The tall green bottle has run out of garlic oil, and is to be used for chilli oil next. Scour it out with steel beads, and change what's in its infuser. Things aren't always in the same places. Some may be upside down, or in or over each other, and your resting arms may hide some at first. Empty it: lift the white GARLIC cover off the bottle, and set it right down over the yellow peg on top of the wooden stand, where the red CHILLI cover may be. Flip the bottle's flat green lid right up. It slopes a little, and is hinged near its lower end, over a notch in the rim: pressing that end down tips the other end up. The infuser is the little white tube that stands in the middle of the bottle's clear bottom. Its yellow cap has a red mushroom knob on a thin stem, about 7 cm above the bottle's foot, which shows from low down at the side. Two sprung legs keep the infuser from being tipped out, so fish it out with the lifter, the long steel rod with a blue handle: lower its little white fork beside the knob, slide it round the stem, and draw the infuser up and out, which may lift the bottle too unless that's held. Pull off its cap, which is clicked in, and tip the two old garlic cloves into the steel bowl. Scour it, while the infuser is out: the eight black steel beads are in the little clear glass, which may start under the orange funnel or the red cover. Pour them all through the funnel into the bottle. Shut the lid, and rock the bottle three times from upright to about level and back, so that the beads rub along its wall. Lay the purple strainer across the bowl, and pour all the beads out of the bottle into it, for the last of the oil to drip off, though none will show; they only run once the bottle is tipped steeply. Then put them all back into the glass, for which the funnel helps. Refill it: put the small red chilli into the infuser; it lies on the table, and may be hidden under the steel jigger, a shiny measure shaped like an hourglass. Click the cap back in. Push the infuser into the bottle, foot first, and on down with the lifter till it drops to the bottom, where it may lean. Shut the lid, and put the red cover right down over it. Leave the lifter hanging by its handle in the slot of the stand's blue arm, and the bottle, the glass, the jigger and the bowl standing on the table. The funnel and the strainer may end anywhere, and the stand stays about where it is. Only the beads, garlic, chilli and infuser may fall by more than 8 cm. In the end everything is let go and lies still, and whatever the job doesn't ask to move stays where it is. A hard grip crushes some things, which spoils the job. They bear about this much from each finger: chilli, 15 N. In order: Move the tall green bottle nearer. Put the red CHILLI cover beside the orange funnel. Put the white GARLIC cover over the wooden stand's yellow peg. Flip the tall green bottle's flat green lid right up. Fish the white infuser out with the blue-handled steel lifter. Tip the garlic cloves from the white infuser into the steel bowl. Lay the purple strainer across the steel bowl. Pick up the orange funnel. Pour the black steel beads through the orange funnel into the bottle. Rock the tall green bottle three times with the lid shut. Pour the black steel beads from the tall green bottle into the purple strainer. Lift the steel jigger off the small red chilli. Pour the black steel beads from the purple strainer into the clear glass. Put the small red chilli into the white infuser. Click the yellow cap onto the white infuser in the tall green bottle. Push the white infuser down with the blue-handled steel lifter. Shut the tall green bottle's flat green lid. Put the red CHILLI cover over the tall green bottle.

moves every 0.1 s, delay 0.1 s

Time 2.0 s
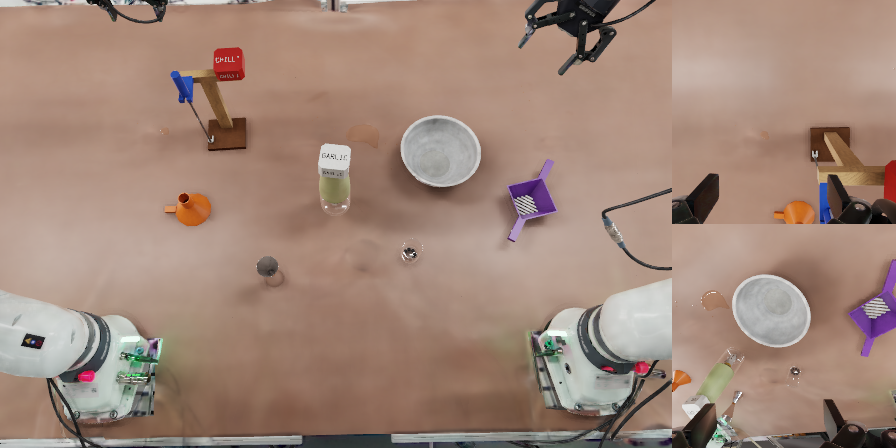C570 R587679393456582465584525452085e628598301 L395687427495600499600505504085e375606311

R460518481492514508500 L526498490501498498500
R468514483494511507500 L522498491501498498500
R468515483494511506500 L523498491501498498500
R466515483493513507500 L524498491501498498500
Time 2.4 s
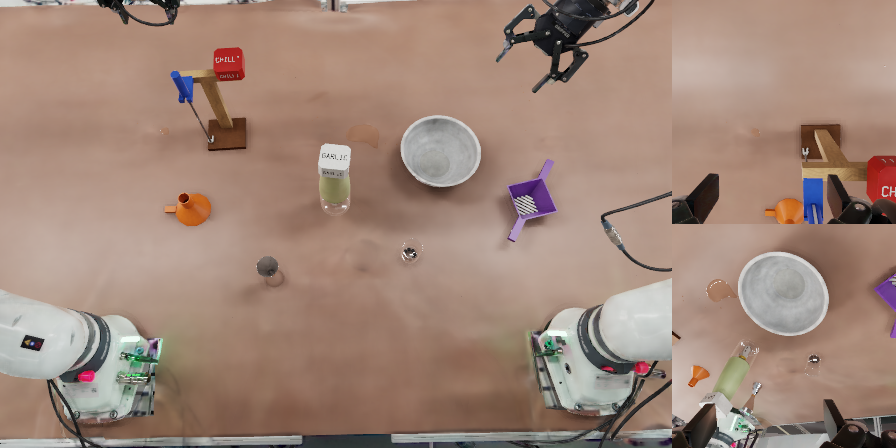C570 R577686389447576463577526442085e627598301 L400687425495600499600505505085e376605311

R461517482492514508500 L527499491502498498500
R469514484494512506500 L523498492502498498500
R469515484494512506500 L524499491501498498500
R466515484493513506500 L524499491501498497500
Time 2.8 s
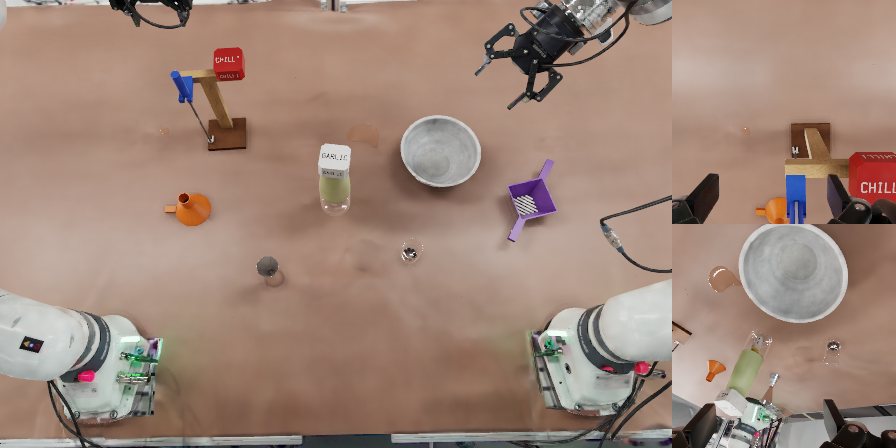C570 R568692386438569463569527433085e626598301 L407687424495600499600505505085e377605311

R462517483492514507500 L526499491501498497500
R469514485493511506500 L522499492501498498500
R469515485493511506500 L523499492501498498500
R467516486492513507500 L525499492501498498500
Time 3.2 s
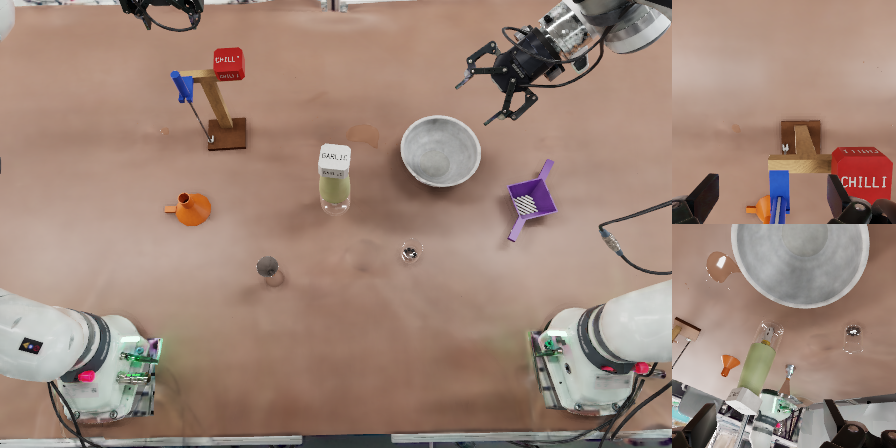C570 R558698381430562465560526425085e625598301 L412688423496600499600504506085e379605310

R462520486491514507500 L527500492501498498500
R470517489492511505500 L523500493501498498500
R469520489492511505500 L524501493501498498500
R466520490491512507500 L525501494500498498500
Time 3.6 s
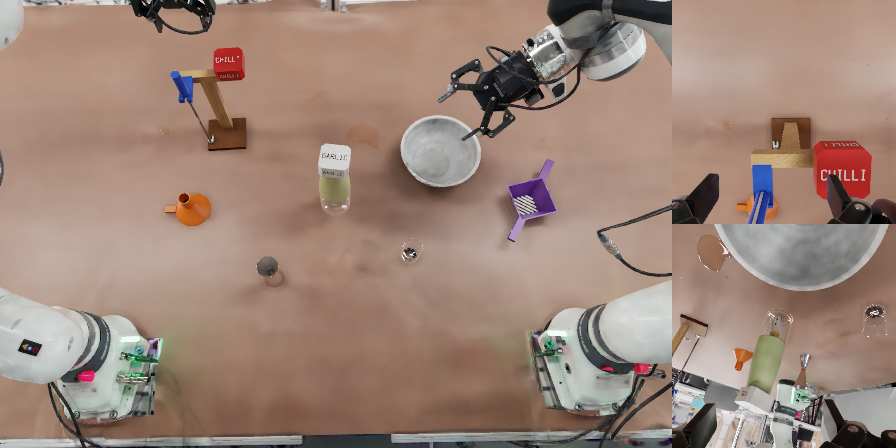C570 R549704377423555468551524417085e623598302 L418688421497600500600503506085e380605310

R462523489490513508500 L527502494500498497500
R470519490493510506500 L524502495500498498500
R470521490493510506500 L524503496500498498500
R468521490494511507500 L524504497501498498500
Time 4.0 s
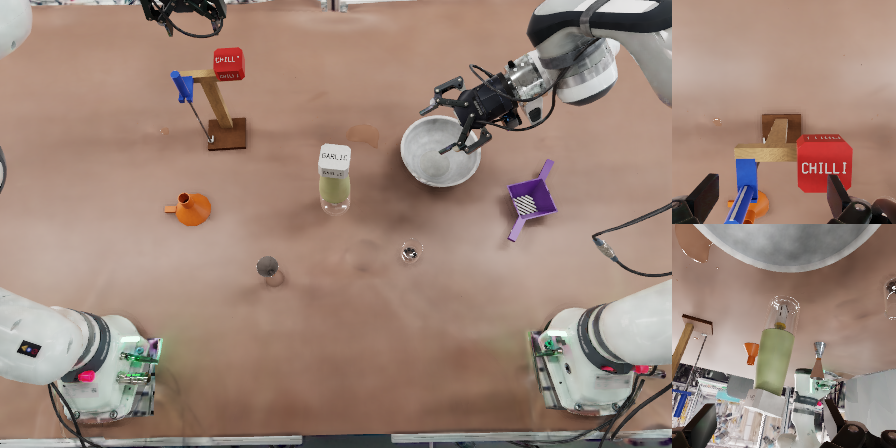C570 R539710373416547472540518410085e621599305 L424688419497600499600503506085e381606310

R464523489493512508500 L526505497501498498500
R472520490495509506500 L522505498501498498500
R471522489494509506500 L523505498500498498500
R469522491494510507500 L523505498500498498500
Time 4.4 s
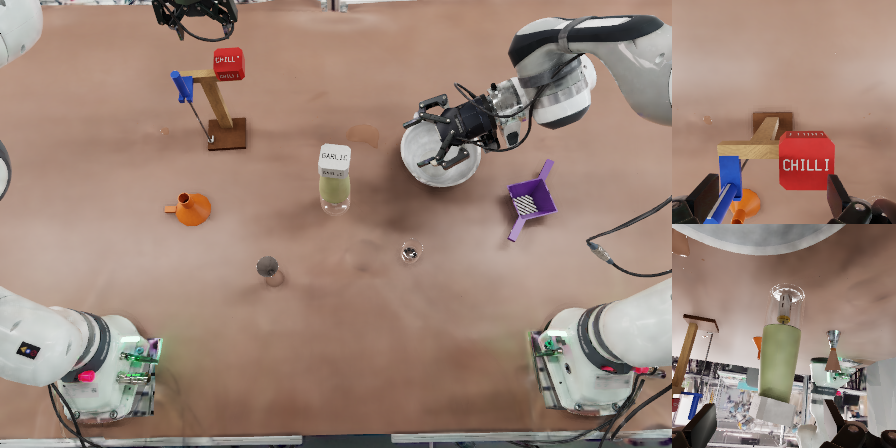C570 R530716370411539478529513405085e618601308 L429690418498600499600502506085e382606310

R464525490493512508500 L526506497500498497500
R472521491495509506500 L523504499501498497500
R471523490494509506500 L518507500
R470522491494510506500 L512510501
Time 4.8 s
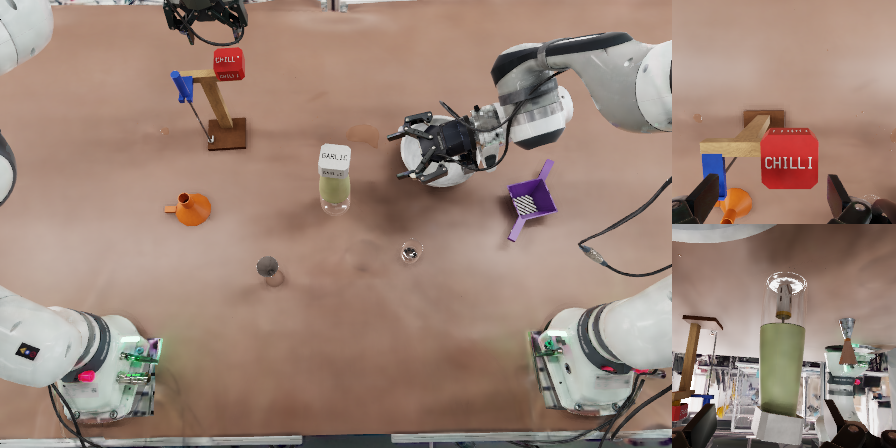C570 R521722366406531484519507402085e615605314 L434692417499600500600501507085e383607311

R469521491494510506500 L509512500
R472521490495509505500 L507512500
R475517493496507504500 L507512499
R478512497498505502500 L507510499
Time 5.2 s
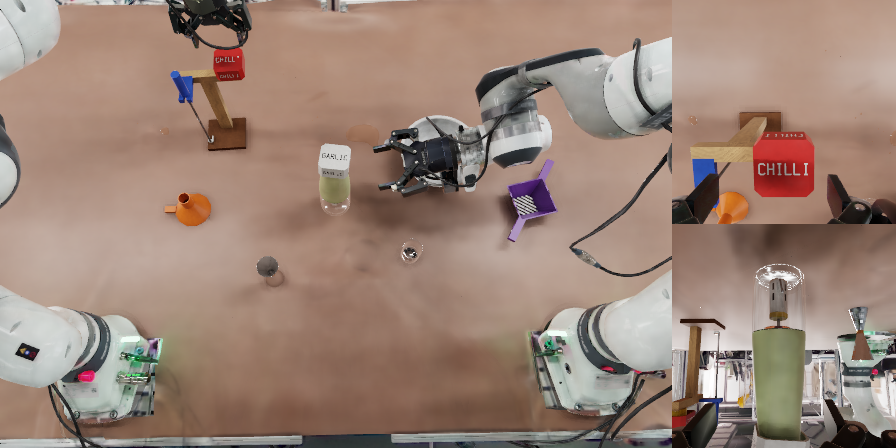C570 R512728363403524491510501400085e611608318 L434695418499600500600501507085e384607311

R481508501500504501500 L507509499
R482504503 L507507499
R484503504501502501500 L507506498
R486503504 L507504498
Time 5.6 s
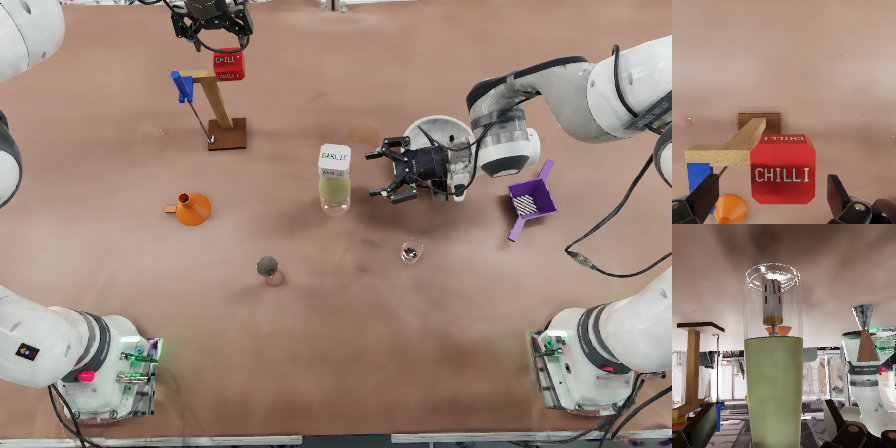C570 R508730361403523492508499400085e609610320 L434697418499600500600501507085e384607312

R487504504 L507504498
R487504504 L507504499
R486505503501503501500 L507505499
R487504503 L507504499
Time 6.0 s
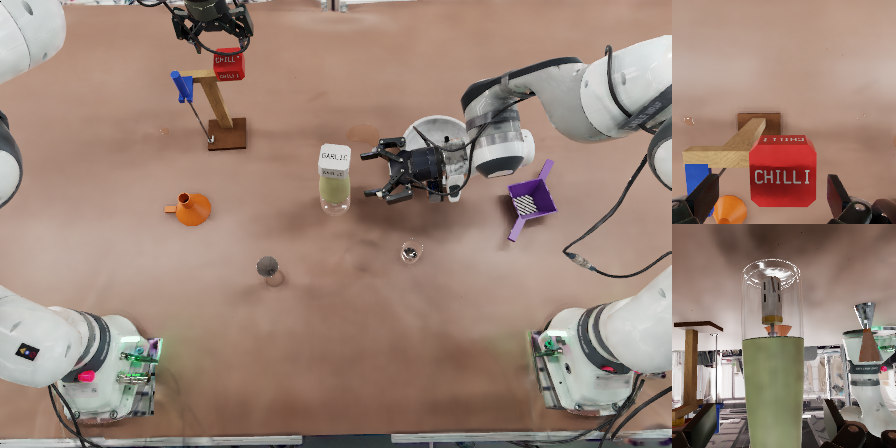C570 R506731361403523492508499400085e608611321 L434698417499600500600501507085e384608312

R490503503 L507503499
R493502503 L507502499
R494501504 L507501499
R495501504 L506500499
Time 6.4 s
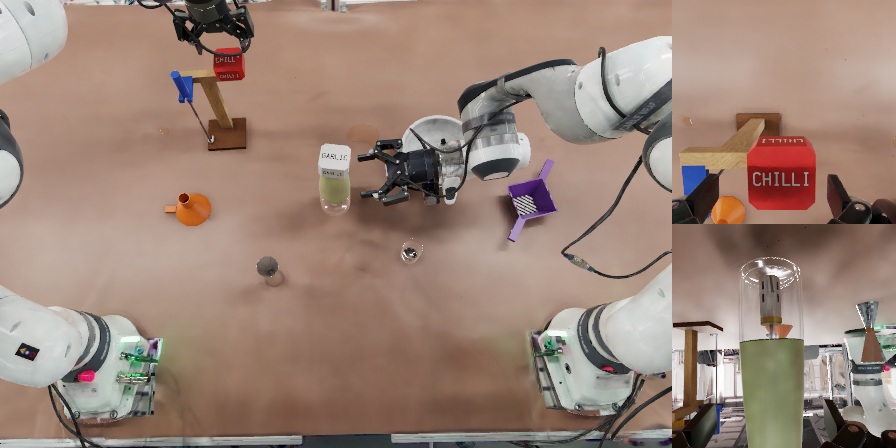C570 R505731361403522494506499400085e607612322 L435699418500600500600500508085e384608312

R495501503 L504500499
R497501502 L502500499
R498501501
hold
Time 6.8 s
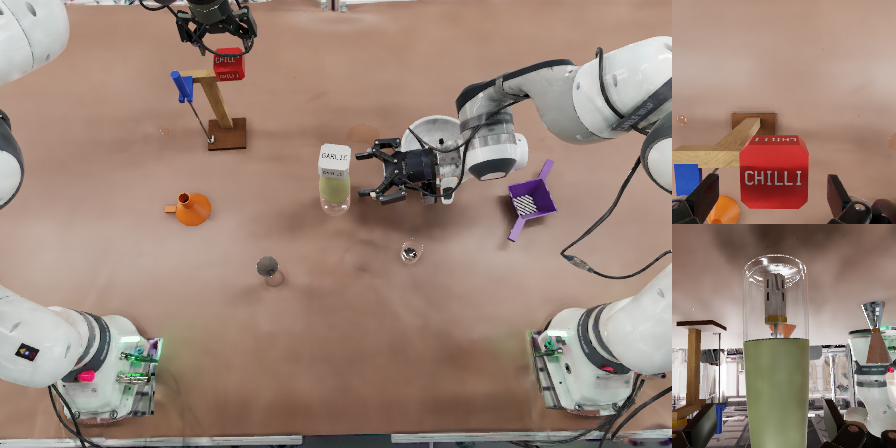C570 R503731362403522495506500400085e606612322 L436699417500600500600500508085e384608312

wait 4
R494499498 L499507498
R487499495 L499515496
R478501494 L499520496
R474503495 L499521496
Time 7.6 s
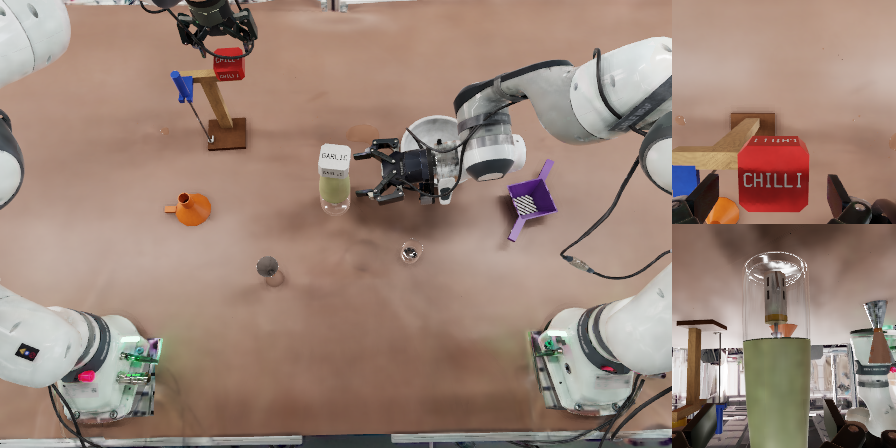C570 R501731361403522495505500400085e605613322 L436702417500600500600500508085e384608312

R475505496 L500519498
R479506499 L500513500
R483506501 L501508501
R487505502 L501505501
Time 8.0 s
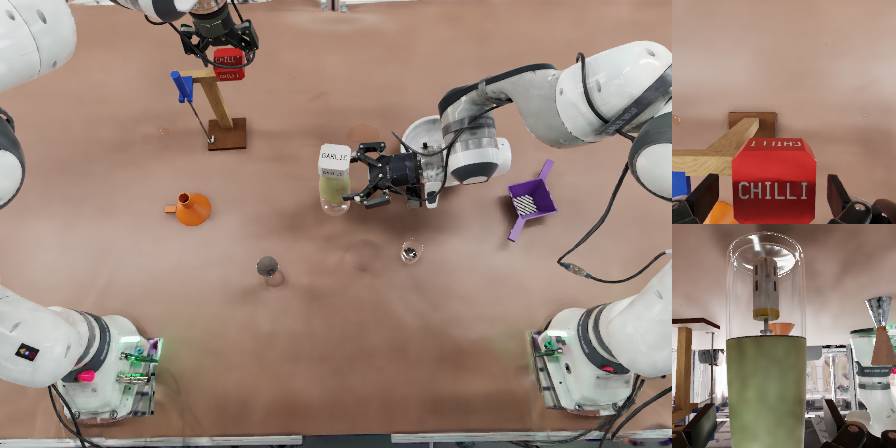C570 R494732360403522495506500400085e603614323 L436707416500600500600500508085e385608312

R489504502 L501503501
R490503502 L501503501
R490503501 L501504501
R490503501 L501504501
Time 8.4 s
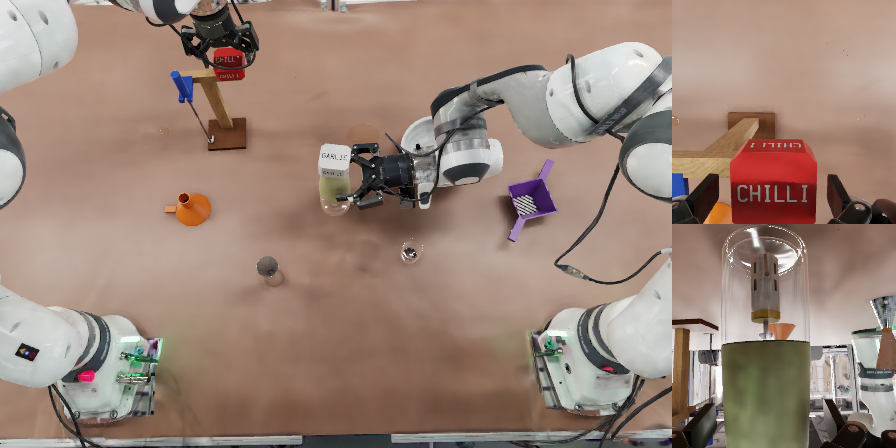C570 R491733360403522495505500400085e601616324 L436708416500600500600500508085e385608312

R492502501 L501504501
R495501501 L501503501
R498501501 L501502501
L501501502
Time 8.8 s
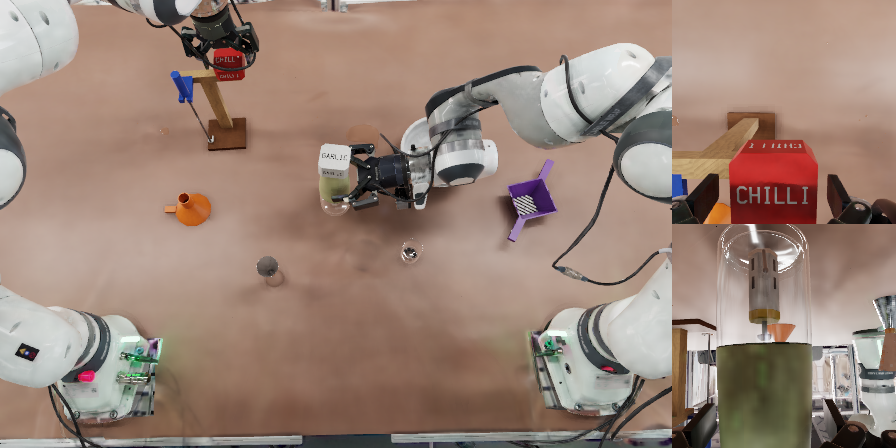C570 R489734360403522495506500400085e600617324 L436708416500600500600500508085e385608312

L501501502
L501501502
L501501502
hold
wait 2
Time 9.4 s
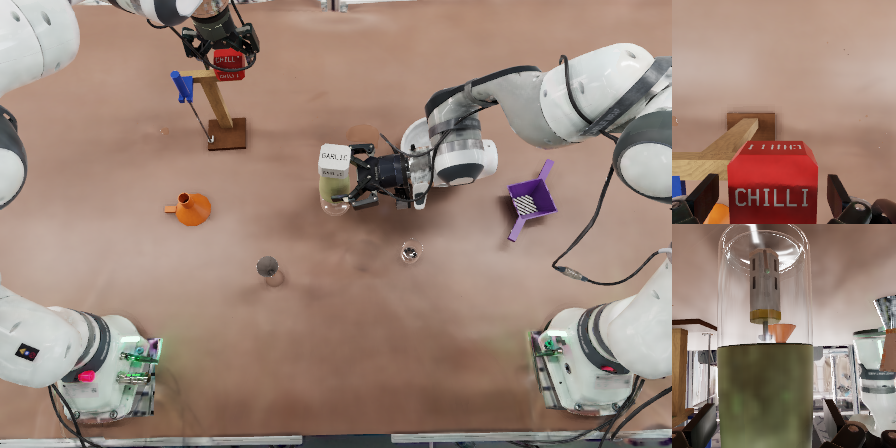C570 R489734360403522495505500400085e600617325 L436709416500600500600500508085e385608313

hold
hold
hold
hold
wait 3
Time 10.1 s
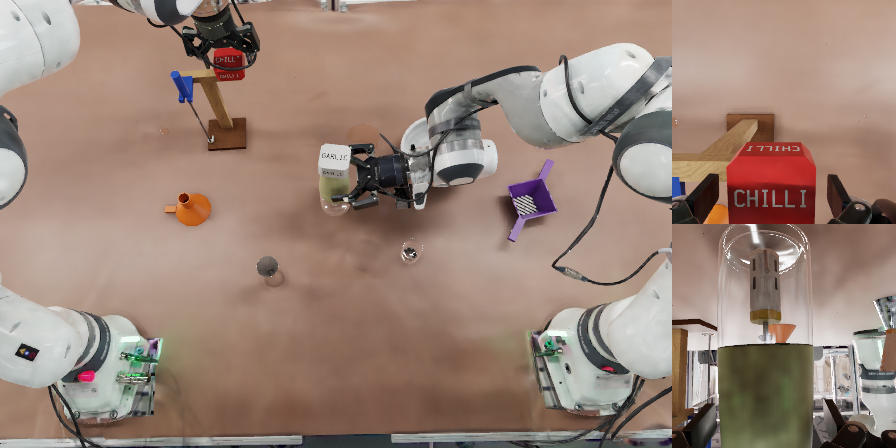C570 R489734360403522495505500400085e600617325 L436708416501600500600499508085e385608313

hold
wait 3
R500500500500500500460 L499500499499500501460
R500500500500500500460 L499500498499500501460
R500500500500500500460 L499500498499500501460
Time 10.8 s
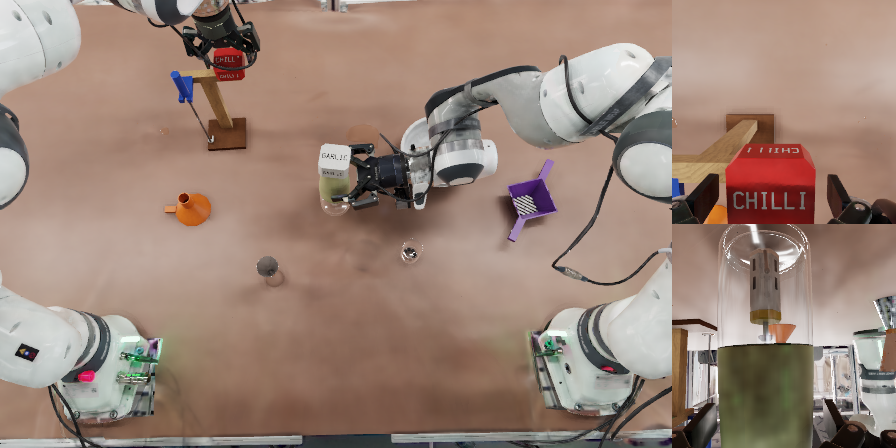C570 R489734360403522495505500400068e600617325 L436709416500600500600500508070e385609313

R500500500500499499460 L499500499499500501460
R500500500500499499460 L499500499500500501460
R500500500500499499460 L499500500500500500460
L499500500500500500460
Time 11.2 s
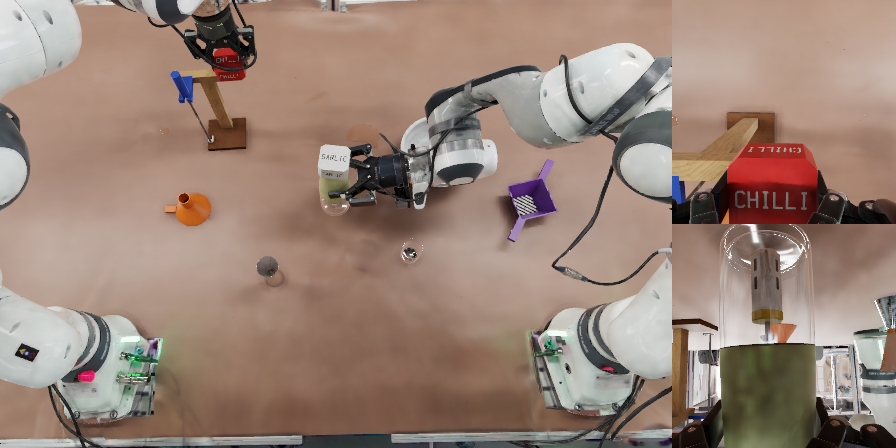C570 R489734360403522495505500400068e600617325 L436709416500600500600500508062e385609313

hold
hold
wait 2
R500493500 L499485500
R501486500 L499470500
